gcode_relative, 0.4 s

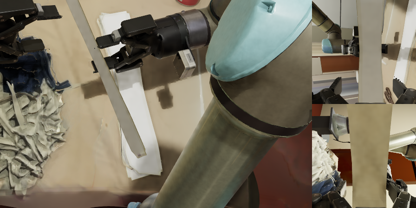R 388 -86 199, -31 95 0, 3 1 100, 75. L 416 -2 233, 32 -91 -27, -9 25 -96, 87. Camera 3 2 858, 39 -25 -89, -10 -97 23

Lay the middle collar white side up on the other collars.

T1 G91 G1 X-0.3 Y31.9 Z22.2 A12.5 B2.9 C1.3 S64.5
T2 G91 G1 X0.0 Y0.0 Z0.0 A0.0 B0.0 C0.0 S87.6
